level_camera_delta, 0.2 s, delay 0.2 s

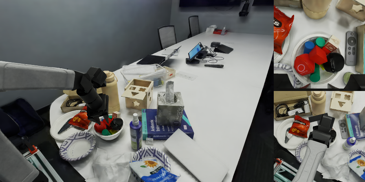R -157 434 453, 13 91 40, 99 -16 5, 35. Camera 558, -1 52 85, 100 3 0

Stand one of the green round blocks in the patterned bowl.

R494515494496498502501
